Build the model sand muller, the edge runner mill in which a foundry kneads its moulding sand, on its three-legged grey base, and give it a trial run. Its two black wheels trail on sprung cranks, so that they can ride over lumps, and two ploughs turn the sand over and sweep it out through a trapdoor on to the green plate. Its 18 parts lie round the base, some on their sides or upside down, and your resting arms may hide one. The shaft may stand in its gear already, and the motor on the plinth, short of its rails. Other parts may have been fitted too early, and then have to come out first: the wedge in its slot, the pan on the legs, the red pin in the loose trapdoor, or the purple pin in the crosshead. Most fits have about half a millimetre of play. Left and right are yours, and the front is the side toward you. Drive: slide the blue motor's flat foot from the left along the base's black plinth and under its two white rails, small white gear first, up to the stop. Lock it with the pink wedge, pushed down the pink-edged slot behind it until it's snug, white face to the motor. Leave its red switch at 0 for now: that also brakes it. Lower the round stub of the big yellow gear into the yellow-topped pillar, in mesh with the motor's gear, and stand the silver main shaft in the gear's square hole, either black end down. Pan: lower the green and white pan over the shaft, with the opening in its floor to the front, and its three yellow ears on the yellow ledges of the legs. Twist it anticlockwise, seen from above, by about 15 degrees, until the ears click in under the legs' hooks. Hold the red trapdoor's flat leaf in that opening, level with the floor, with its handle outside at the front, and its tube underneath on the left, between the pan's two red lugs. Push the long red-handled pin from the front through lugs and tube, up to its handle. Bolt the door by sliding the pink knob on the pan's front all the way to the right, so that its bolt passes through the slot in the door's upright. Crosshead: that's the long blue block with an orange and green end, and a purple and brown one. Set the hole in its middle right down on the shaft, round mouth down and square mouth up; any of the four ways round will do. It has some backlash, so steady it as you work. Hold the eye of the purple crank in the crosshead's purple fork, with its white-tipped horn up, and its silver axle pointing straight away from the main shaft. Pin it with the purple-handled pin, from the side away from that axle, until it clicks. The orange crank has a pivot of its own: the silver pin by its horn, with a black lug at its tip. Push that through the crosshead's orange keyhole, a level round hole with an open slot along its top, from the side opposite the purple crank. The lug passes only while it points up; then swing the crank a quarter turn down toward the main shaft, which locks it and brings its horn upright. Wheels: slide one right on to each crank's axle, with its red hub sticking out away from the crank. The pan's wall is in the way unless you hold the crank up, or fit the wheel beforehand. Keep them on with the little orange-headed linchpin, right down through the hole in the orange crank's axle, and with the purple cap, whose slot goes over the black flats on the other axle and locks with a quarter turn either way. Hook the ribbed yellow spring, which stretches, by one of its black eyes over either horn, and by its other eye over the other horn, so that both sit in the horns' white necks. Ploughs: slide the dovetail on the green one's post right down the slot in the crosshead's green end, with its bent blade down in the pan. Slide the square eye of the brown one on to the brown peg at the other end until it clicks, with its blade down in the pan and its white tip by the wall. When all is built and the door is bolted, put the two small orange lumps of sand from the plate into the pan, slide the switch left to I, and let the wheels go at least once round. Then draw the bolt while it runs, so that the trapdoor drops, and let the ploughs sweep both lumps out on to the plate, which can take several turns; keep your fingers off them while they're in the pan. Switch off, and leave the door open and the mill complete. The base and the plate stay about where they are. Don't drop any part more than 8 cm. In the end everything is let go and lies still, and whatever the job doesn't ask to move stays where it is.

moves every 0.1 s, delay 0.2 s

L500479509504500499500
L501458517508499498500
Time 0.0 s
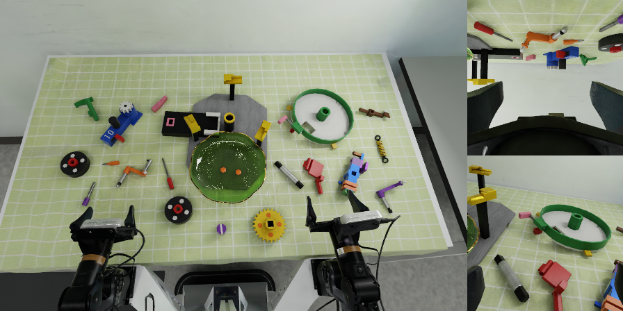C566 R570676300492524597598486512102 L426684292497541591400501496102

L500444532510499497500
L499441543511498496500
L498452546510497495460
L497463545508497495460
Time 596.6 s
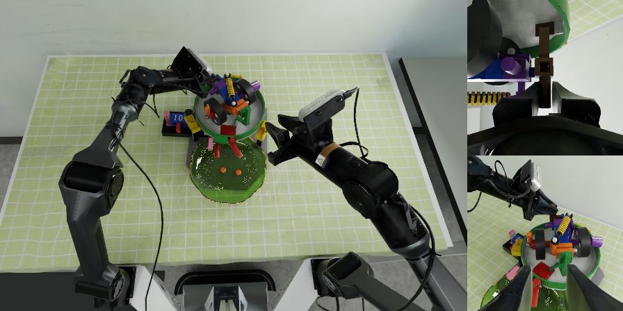C566 R525623323447543573581499559026 L490661386568549553439499579013

L510499505
L510499505
L510499504
L508499503
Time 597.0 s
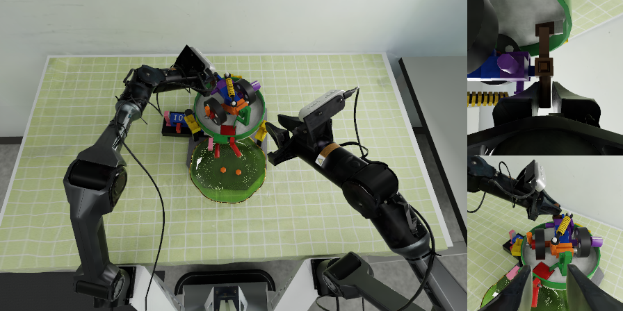C566 R525623323447543573581499559026 L492661388569549554439499579013

L506499502
L505499501
L505499500
L505499500
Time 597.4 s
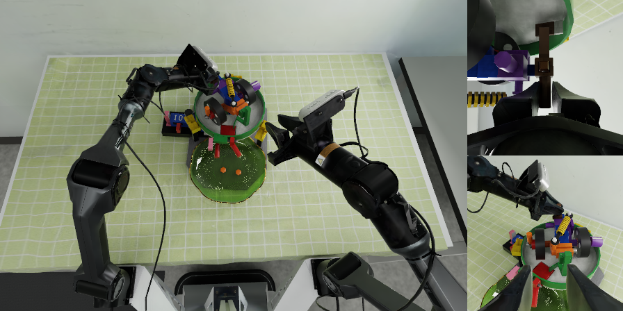C566 R525623323447543573581499559026 L493661389568549554438499579013

L504499500
L504499500
L504499500
L503499500
L503499500
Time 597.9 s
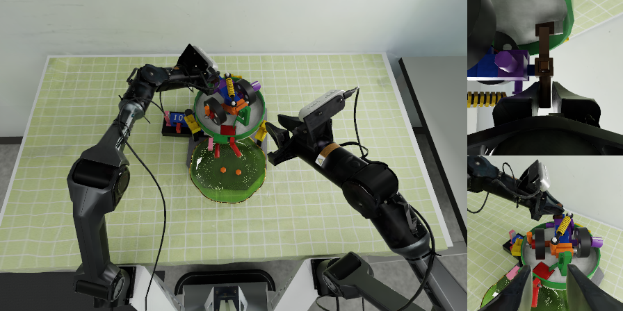C566 R525623323447543573581499559026 L494661389568549554438499578013

L503499500
L502499500
L502499499
L502499499
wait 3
L501500500501501500517
L501500500501501500517
L501500499501501500512
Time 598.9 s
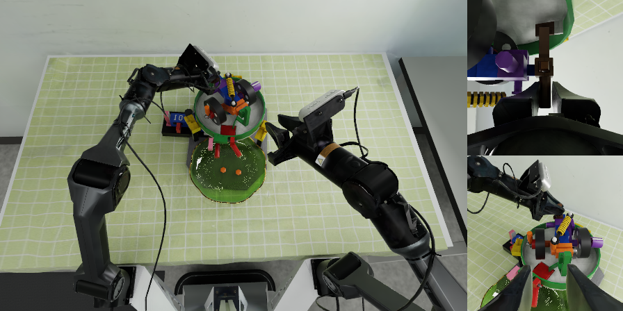C566 R525623323447543573581499559026 L494661389568549555437499578014

L493502502
L492503502
L492503502
L494503502
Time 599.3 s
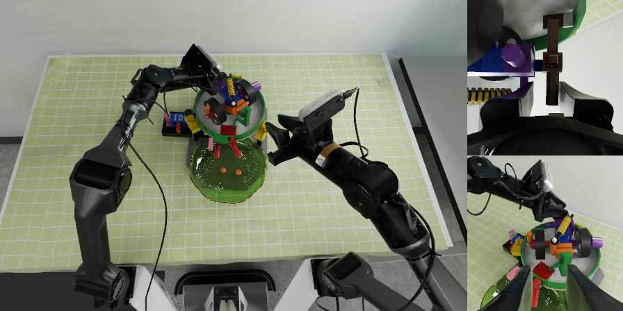C566 R525623323447543573581499559026 L497660388569548554438499579028

L495503501
L497503500
L499503499
L500502499
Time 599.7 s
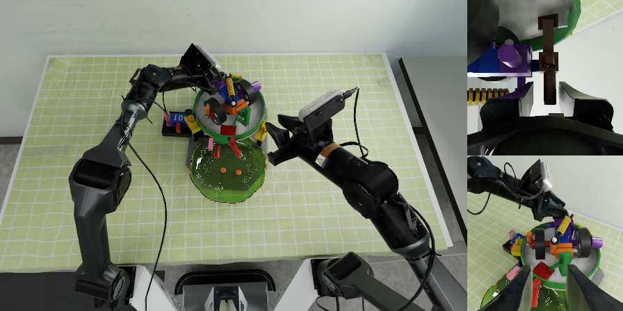C566 R525623323447543573581499559026 L495660389569548555438499578028

hold
hold
hold
hold
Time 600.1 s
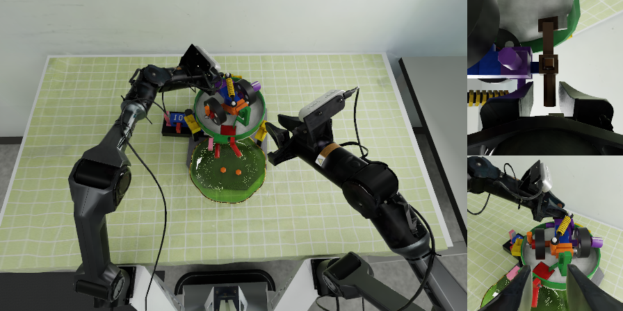C566 R525623323447543573581499559026 L495661389569548554438499579028

L491496494
L482491489499499501500
L472485482
L467478478500498501500
L474480482
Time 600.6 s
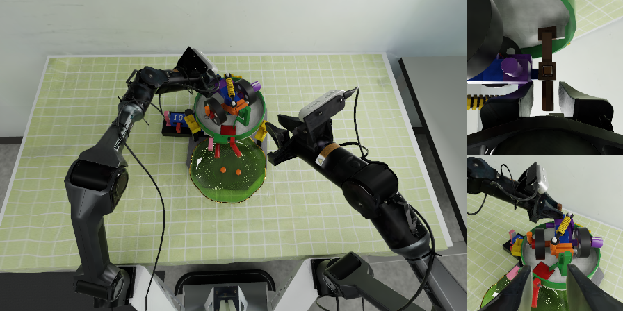C566 R525623323447543573581499559026 L492662387568550554438500578028

L476480481501496500500
L474480478501493500500
L470479474501491500500
L479481483502493500500
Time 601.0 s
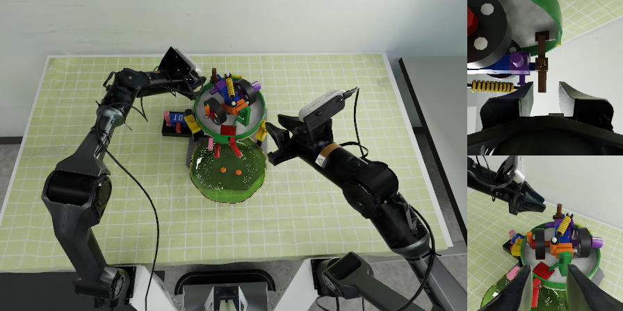C566 R525623323447543573581499559026 L482657380565551555435501576028

L477482484502491500500
L474484480501489499500
L469484474501487499500
L475486482502490500500
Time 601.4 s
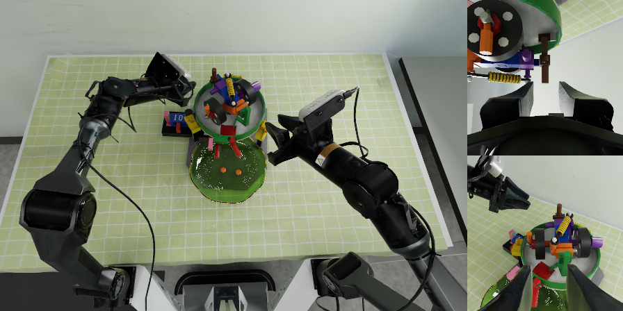C566 R525623323447543573581499559026 L475652372562552559430501572028

L475488481502489500500
L473491477502488500500
L469492471502486500500
L476492480502489500500
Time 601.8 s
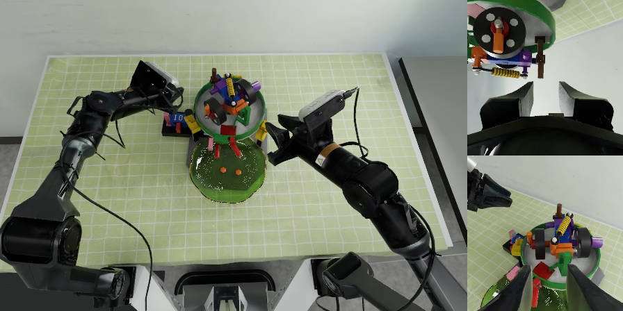C566 R525623324447543573581499559026 L468649363555551566423501564028

L476494479502489500500
L474497475502488500500
L471499469503487500500
L477497478503490500500
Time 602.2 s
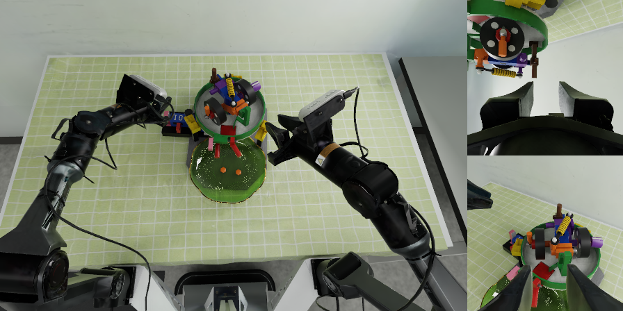C566 R525623324447543573581499559026 L461648354548551572416501555028

L478499478503490500500
L476502474503488500500
L473505469503487500500
L478502478503490500500
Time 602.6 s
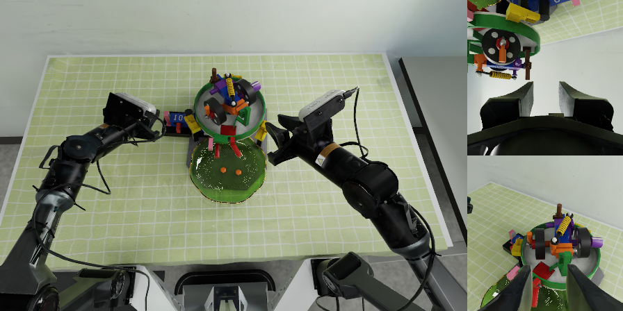C566 R525623324447543573581499559026 L454648345540550577411501546028

L478504479503490500500
L477508475503489500500
L474512470503487500500
L480507479503490501500
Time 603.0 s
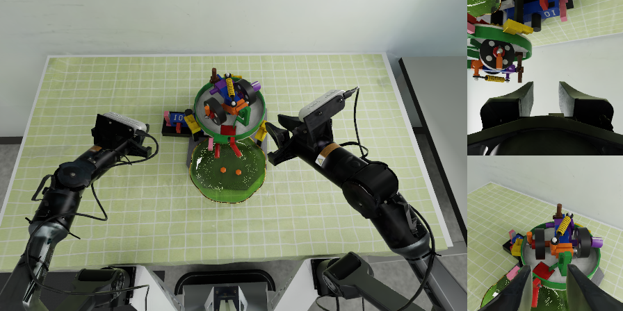C566 R525623324447543573581499559026 L448651335532548581407501536028

L481510481503491502500
L480514479503491503500
L481514481503492503500
L484516484502493506500
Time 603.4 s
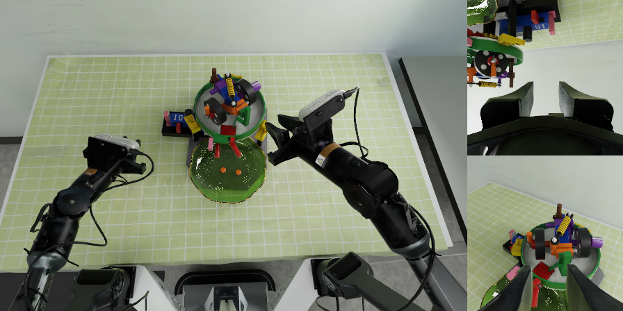C566 R525623324447543573581499559026 L443656327524547585404500527028

L485518486502495508500
L491519493502498512500
L498519499501503514500
L508515508502507516506
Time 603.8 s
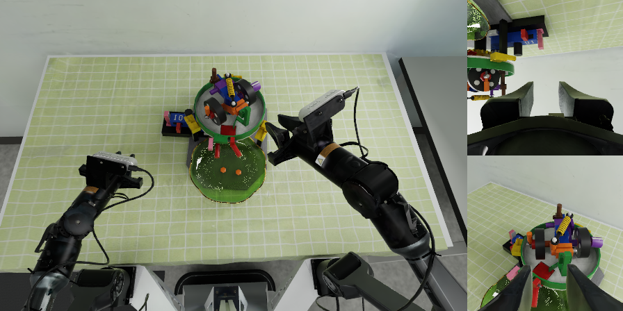C566 R525623324447543573581499559026 L438663320516549586402495521028

L514514515501511518506
L523515520501513517500
L529514522501515517500
L526507520503513512500
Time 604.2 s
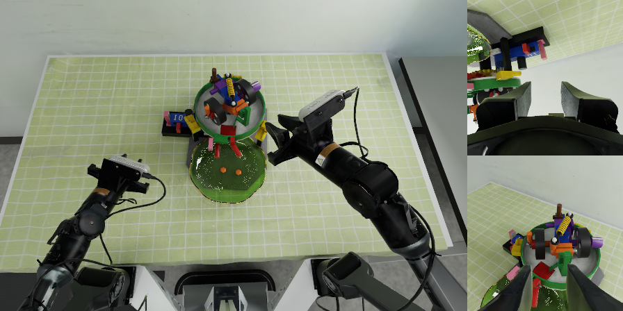C566 R525623324447543573581499559026 L441670322516553583407480530034

L528505519503512508500
L533506518503512505500
L538509519502512503500
L528504515502509501500
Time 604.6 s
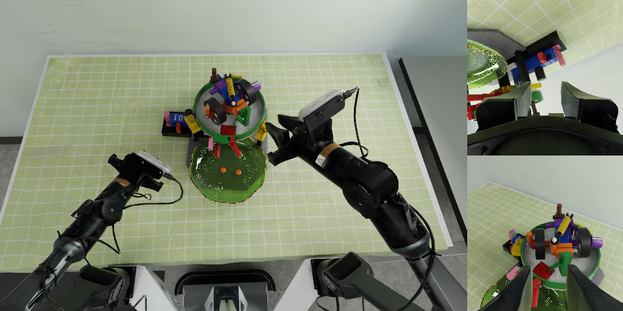C566 R525623324447543573581499559026 L451676327520558579416469545034

L530505512501509498500
L535507511500509497500
L542511511499511495500
L533506509500508496500
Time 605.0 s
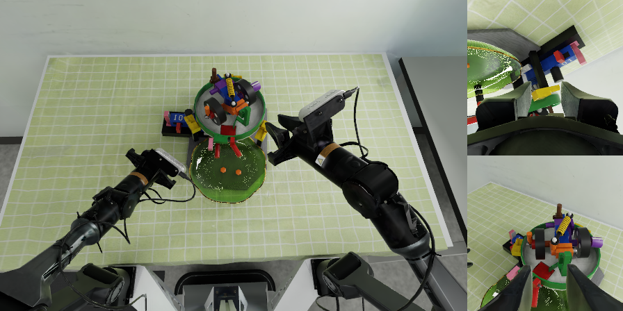C566 R525623324447543573581499559026 L459682330526561575422468553034

L534507505499508495500
L538510503497508494500
L542513503495507493500
L535509502497506494500
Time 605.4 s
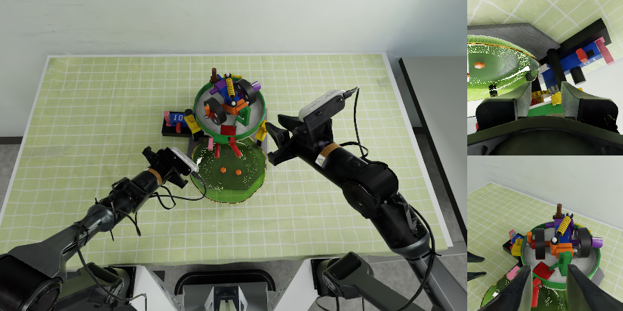C566 R525623324447543573581499559026 L469687332533564570425473561034

L530508501497506494500
L526507500498505494500
L526506499497505494500
L524504499498505495500
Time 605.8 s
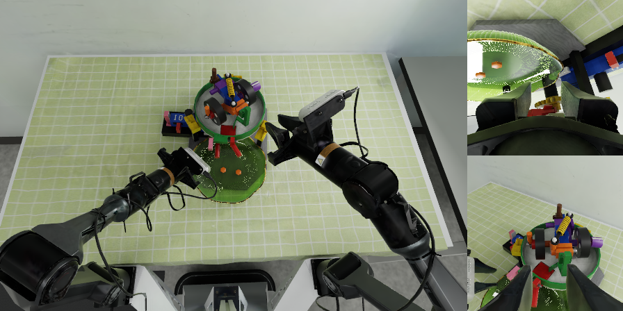C566 R525623324447543573581499559026 L478693332539567563427480566034

L521502499498504495500
L519501499499504496500
L517501499500503496500
L516500500500503497500
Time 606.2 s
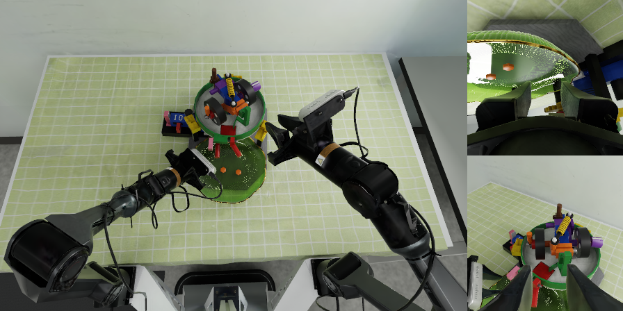C566 R525623324447543573581499559026 L482696331543568559429485569034

L516500500500503497500
L516500500500503496500
L514499500500503497500
L511496501501503497500
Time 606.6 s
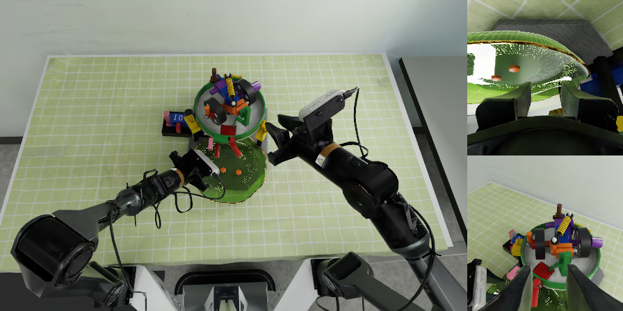C566 R525623324447543573581499559026 L485698331544569557429487570034

L510495501501502497500
L509495501501502497500
L509495501502502497500
L508495501502502498500
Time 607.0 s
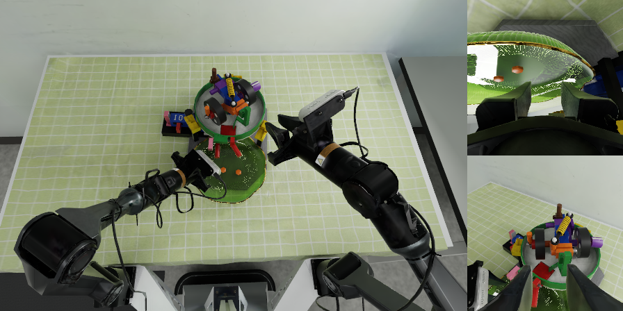C566 R525623324447543573581499559026 L486699331545569556430489570034

L507496501502503499500
L504497501
L503499500
L501500500
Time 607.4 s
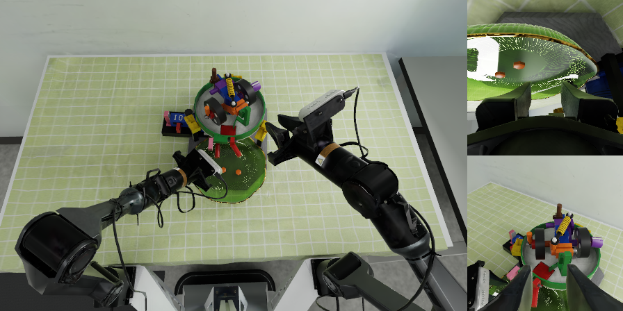C566 R525623324447543573581499559026 L488698331547568557430489571034

hold
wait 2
L510510496496502498500
L519519492492504497500
L524522489491505497500
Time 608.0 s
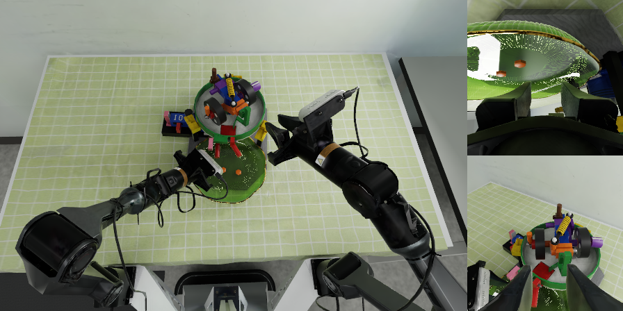C566 R525623324447543573581499559026 L488698331548568556431489571034

L523520493493505498500
L519516498495504499500
L515511502497502499500
L511509504
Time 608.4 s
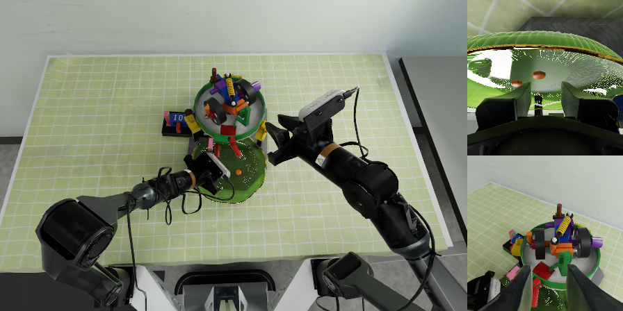C566 R525623324447543573581499559026 L495705329552571548434498575034

L509507504
L507506505
L506505505
L504503503
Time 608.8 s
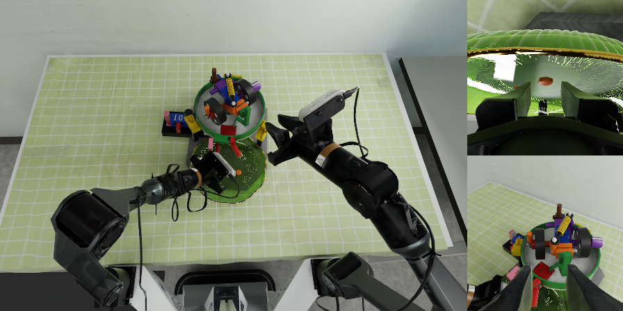C566 R525623324447543573581499559026 L499708330553571545436500576034

L503504502
L502506502
L501507502
L501505501
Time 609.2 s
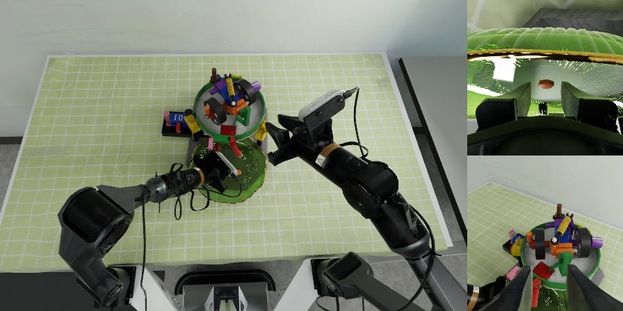C566 R525623324447543573581499559026 L501710331553572545436500576034

hold
hold
hold
L499502500
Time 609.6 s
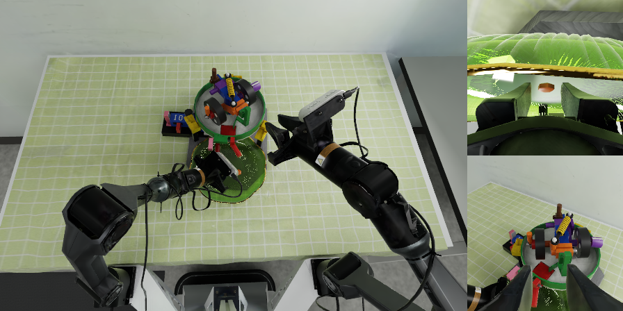C566 R525623324447543573581499559026 L501711331554571545436500577034

hold
hold
L499501499
L499501499
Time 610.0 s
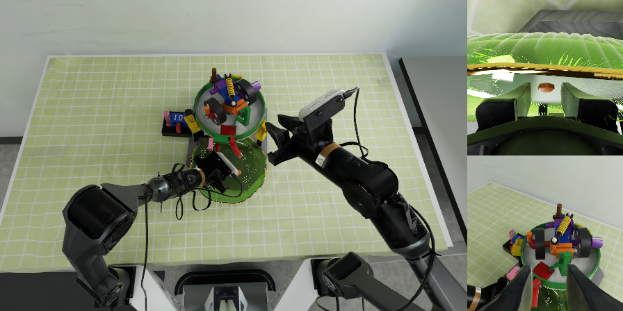C566 R525623324447543573581499559026 L501711332554571546436500576034

hold
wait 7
L499501500500500500466
L499501500500500500466
L499501500500500500482
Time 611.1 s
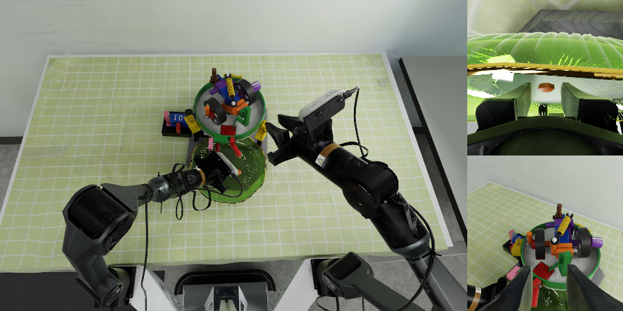C566 R525623324447543573581499559026 L501711331554571546436500576026

L498501500500500500484
L498501500499500500484
L498501500499500500484
L499501500
hold
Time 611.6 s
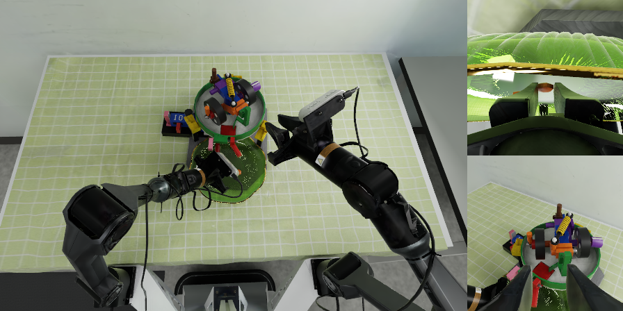C566 R525623324447543573581499559026 L502711331554571545436500577017

hold
hold
R510502512503505500500 L501490495
R520503523506510500500 L502480490501501500490
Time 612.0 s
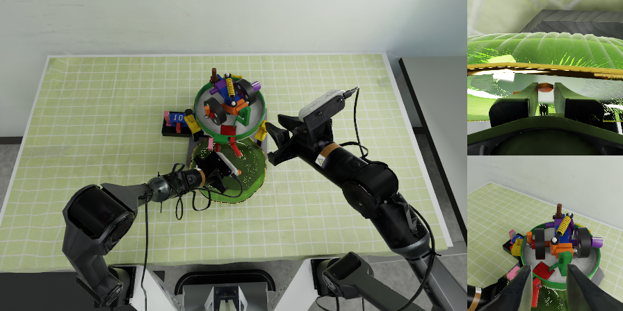C566 R525623324447543573581499559026 L502711331554571545436500577017

R525504529508513500500 L501475488
R528504530510513499500 L506464484505504499490
R530505530511513498500 L509457482508506499490
R531505530511512498500 L510454480510508500490
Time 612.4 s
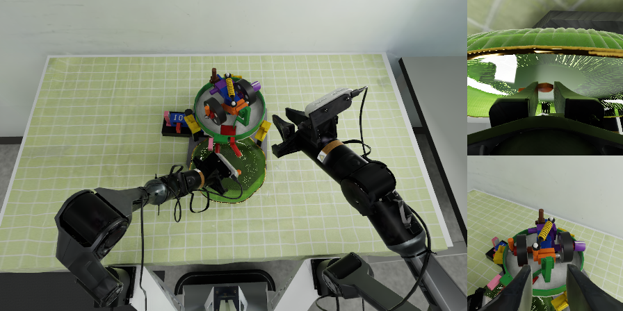C566 R531624330455538580586496550026 L501708328553572544436500577017

R530506528512510497500 L508454479511508500490
R529508525513508497500 L506454478512508500490
R529509524514507497500 L505454478512508500490
R520506517510505498500 L504465485509505499490
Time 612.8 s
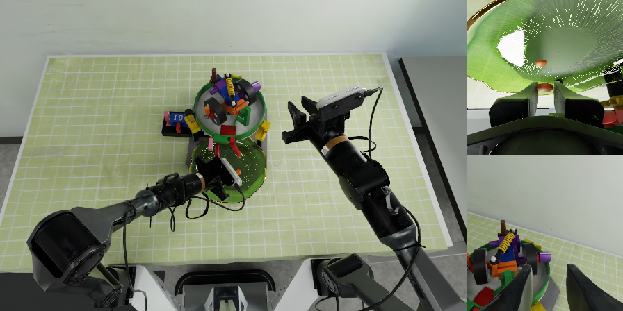C566 R541626339467528590592489538026 L503695322556569547443490582017

R514510510508500498500 L503464486509504498490
R511517506508497498500 L502460484510504498490
R511523504508494497500 L501454482512504497490
R506518503505493498500 L501463487509503497490
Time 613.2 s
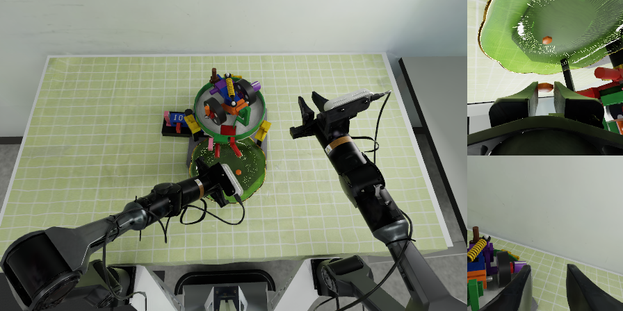C566 R547629345472518594593483531026 L505684317558564550449481584017

R497522495501490500500 L501462488508501496490
R494528489499488501500 L501458488507500494490
R492536485497486502500 L501452487508500492490
R493528489497489502500 L501461491506501493490
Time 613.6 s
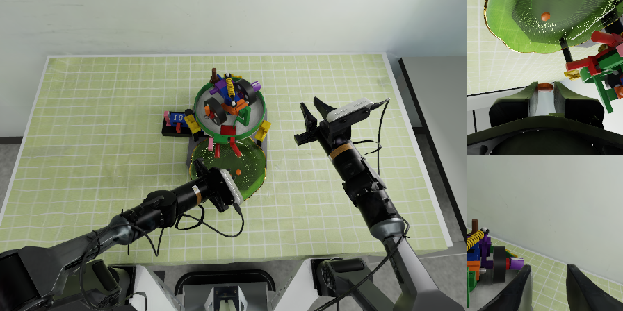C566 R549636345464513593590480538026 L505673313561558554451473583017

R492525487495490503500 L502459492505499491490
R492526484493490503500 L504453492504498489490
R491531480491489504500 L505445491504497486490
R493524484493492504500 L504455493502498488490
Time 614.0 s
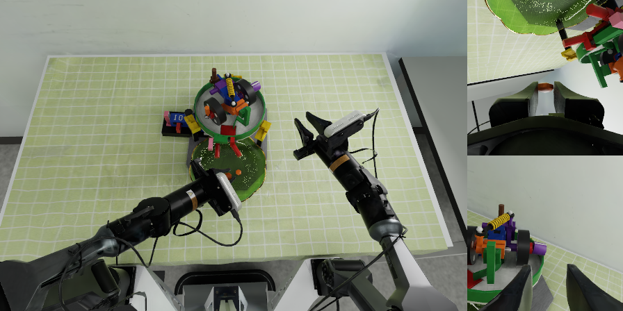C566 R547645340452515587585483550026 L505663310564551558450470581017

R492523483492492504500 L504455493500497486490
R491524480491491505500 L505451493499497485490
R490527477490490506500 L506447492497496482490
R493520484492493504500 L507444493495496480490
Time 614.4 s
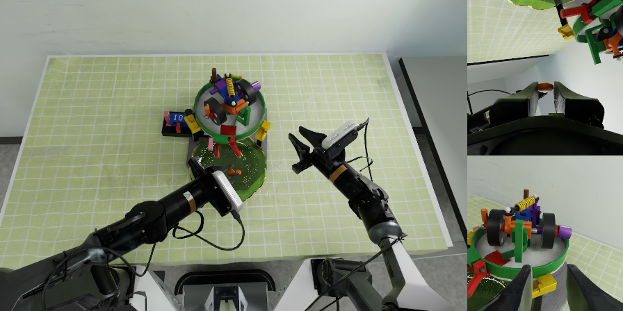C566 R544653333442520579580491560026 L507652308567542561445474579017

R497510492496497502500 L508444493492495478490
R501504498 L506454495493496482490
R502503500 L507457499491495483490
R502502501 L508456503488494482490
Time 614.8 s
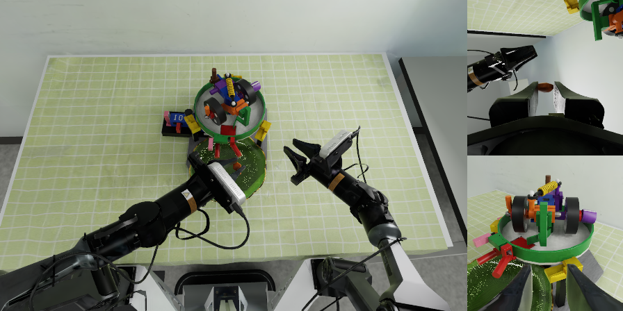C566 R542658328436523573575499566026 L510638307571533563437488577017

R502502501 L512465515485490484490
R502502501 L515480526483487488490
R502501501 L513500533485486495490
L509512536488487500490
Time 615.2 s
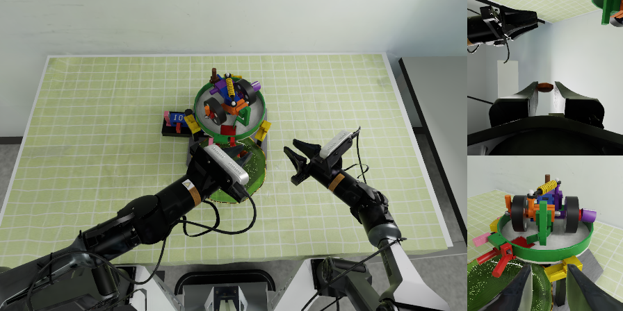C566 R542658328436523573575499566026 L513626310570529565430509571017

L506517536490488502490
L503520534491489504490
L501521532492490505490
L500522531493490506490
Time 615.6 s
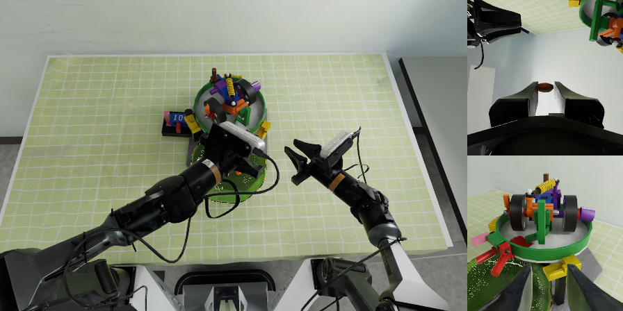C566 R542659328436523573575499566026 L516633322559539571420516558017

L500514522496493504490
L498514521497494504490
L497517523496494504490
L495522527496493506490
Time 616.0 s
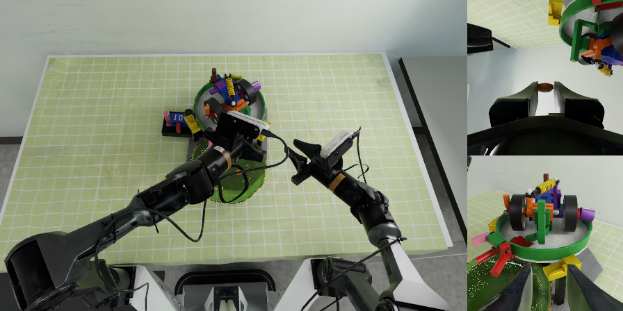C566 R542659328436523573575500566026 L516643331548550572413514548017

L496515520497495504490
L495516519496495504490
L494518521496495505490
L493523524495493506490
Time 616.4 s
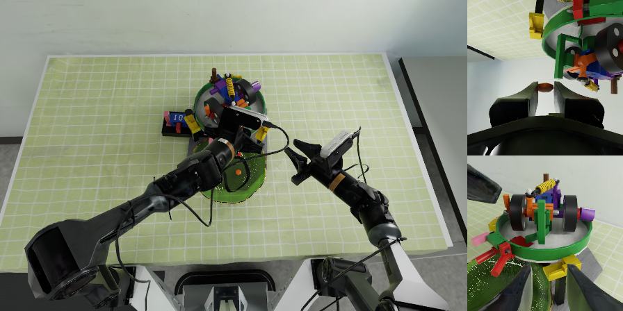C566 R542659328436523573575500566026 L514652339538557573409510540017

L494517518496495505490
L493518517496495504490
L493518517496496504490
L493518517496495504490
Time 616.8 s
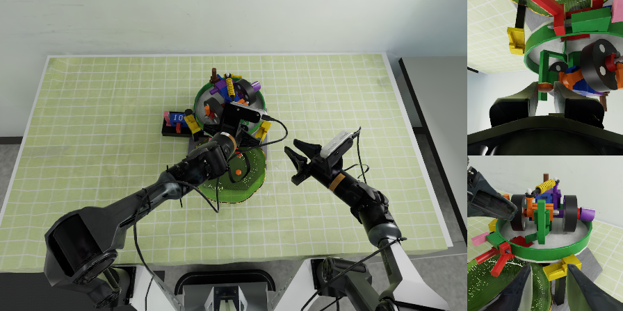C566 R542659328436523573575500566026 L511661345528564571406504533017

L495512513497496503490
L497509509498497501490
L498507507
L499506506499499499490
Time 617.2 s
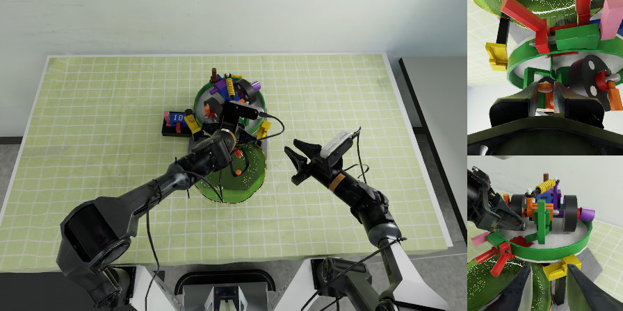C566 R542659328436523573575499566026 L508670350520569569404500528017

L500505506500499499490
L501503504
L503501503
L503501502
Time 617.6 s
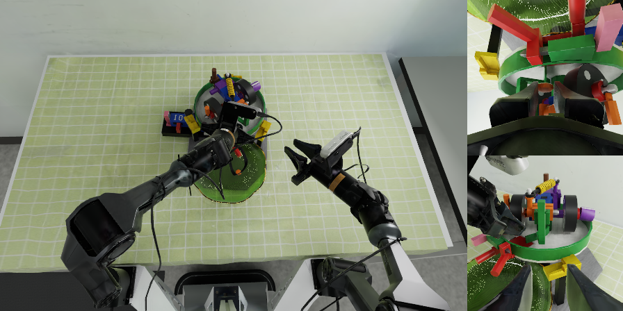C566 R542659328436523573575499566026 L506674351518571568404499526017

L504502502
L503503502
L503502502
L504498501
